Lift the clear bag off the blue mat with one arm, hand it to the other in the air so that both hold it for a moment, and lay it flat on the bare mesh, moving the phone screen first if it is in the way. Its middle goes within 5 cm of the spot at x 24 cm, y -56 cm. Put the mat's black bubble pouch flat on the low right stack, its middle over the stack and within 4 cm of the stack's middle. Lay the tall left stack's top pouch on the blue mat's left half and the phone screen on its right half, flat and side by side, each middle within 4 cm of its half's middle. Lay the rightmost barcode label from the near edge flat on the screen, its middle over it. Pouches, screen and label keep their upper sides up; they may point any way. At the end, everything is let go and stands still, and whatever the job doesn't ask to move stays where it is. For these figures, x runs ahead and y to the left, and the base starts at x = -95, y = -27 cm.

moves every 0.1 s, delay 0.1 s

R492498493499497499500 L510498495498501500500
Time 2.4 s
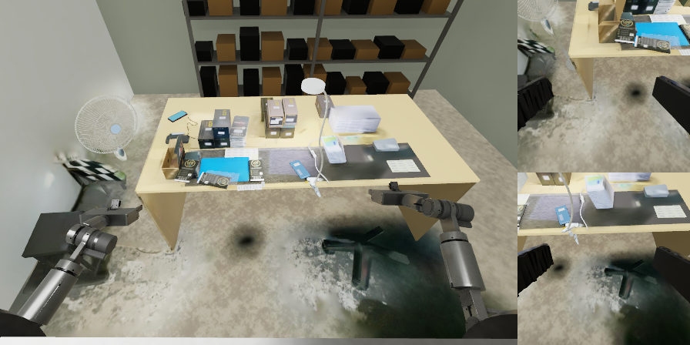C547 R631706416501568573600500498096e634666280 L365715401498565576600500502096e365669262 E500548

R484497487497494498500 L519497490497502501500
R473496478495490497500 L533495484495504502500
R464494470494487497500 L544493478493506502500
R460494466493485496500 L549491476493507501500
R458493465493484495500 L551492474492506501500
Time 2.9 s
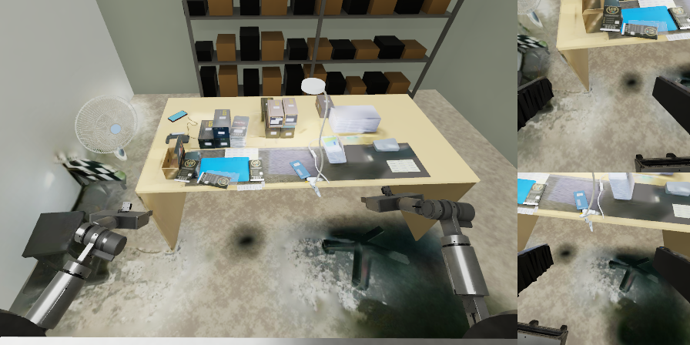C547 R617703404492575566599496516096e635667277 L381712392502572569600502495096e370669261 E500548

R458492466493485496500 L552492474492506502500
R457492465492485496500 L553491475493507502500
R457492465493484495500 L552490475493507502500
R457492466493484496500 L552490475492506502500
R457492465493484496500 L552491475492506502500
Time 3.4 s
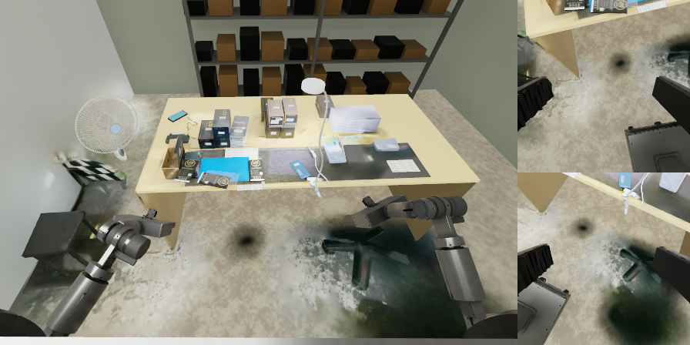C547 R596700386483584552590492543096e634667277 L407709379506582557599505483096e382669260 E500548

R457491466493484496500 L552491475493507501500
R456492466493485496500 L552490475493507501500
R456492466493485496500 L552491475492506502500
R456492465493484496500 L553491475492506502500
R456491466493484496500 L553490475492506502500e522493515
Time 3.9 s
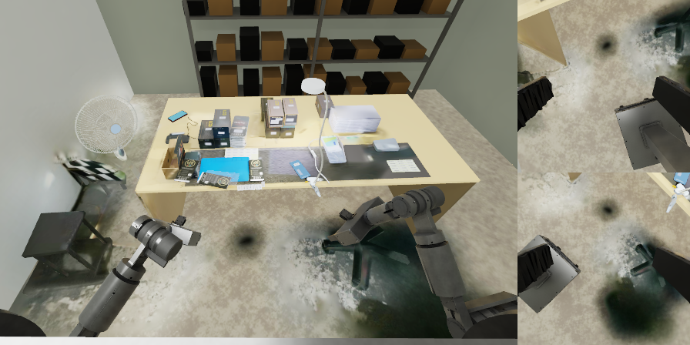C547 R570695364477593530569494572096e624667283 L438704363509591541595505470096e401666264 E500548

R460491468493486496500 L552490475492506502500e518492518
R463492471494487497500 L550490476493507502500
R473495480496490498500 L551491475493507501500
R483496488498494499500 L552491474492506501500e525487517
R492498494 L548491476493506502500e520487522
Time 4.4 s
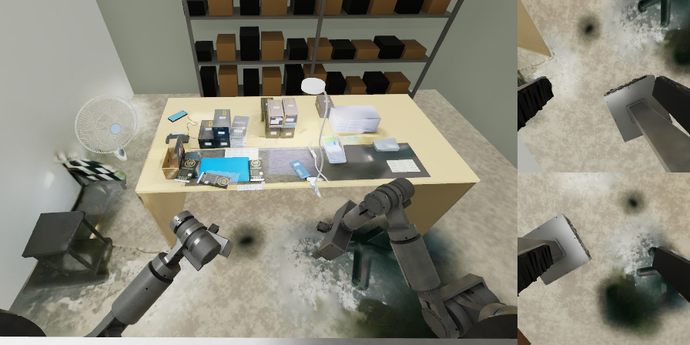C547 R552692349478596514551500586096e612665289 L467699348510596525591502458096e416660271 E500548

R498500499 L543491480494506502500
L531494485495504501500
L520496491497502501500e505494515
L510498496e497498514
hold
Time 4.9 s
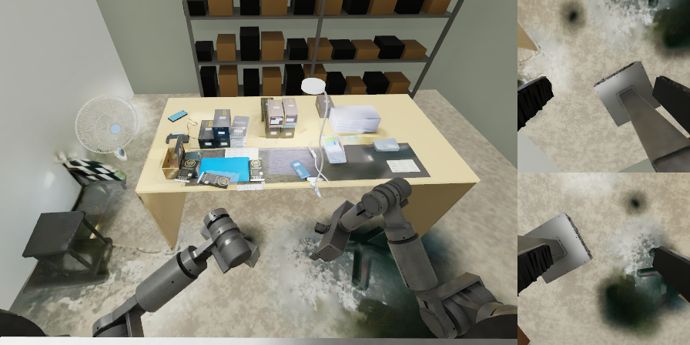C547 R551692348477597513549500587096e611665290 L484696340509599515587500451096e424654279 E500548

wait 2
B504503498
B508506498
B512509497
B515512497
B517513496
B517514496
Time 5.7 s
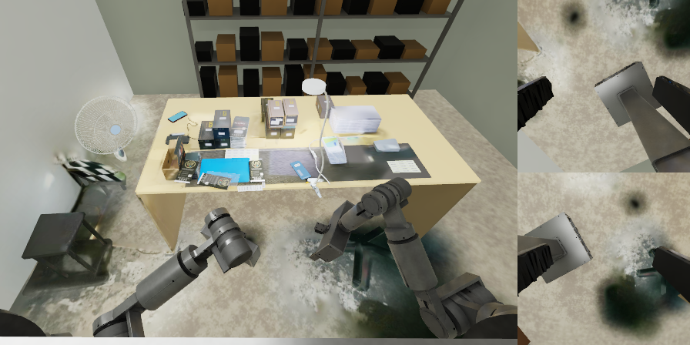C547 R551692348477597513549500587096e611665289 L484695340508599515587500451096e424654280 E500548

B517514496
B517514496
B517514496
B517514496
B517514496
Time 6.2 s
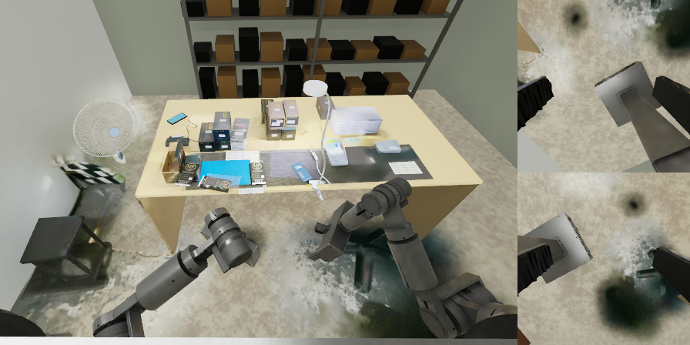C547 R551692348477597513549500587096e611665289 L484695340508599515587500451096e424654280 E500548

B518514496
B518514496
B518514495
B518514495
B517514496
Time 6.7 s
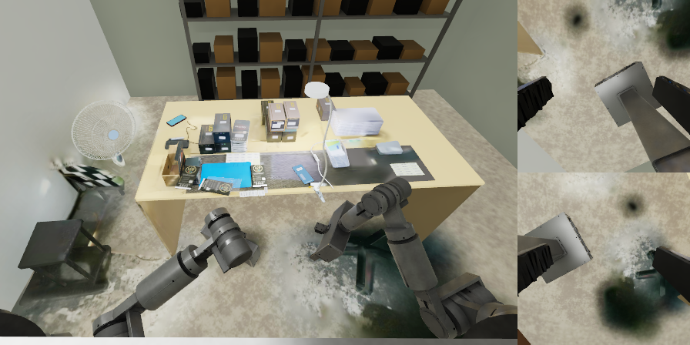C547 R551692348477597513549500587096e611665289 L484695340508599515587500451096e424654280 E500548

B517514496
B517514496
B517514496
B517514496
B517514495
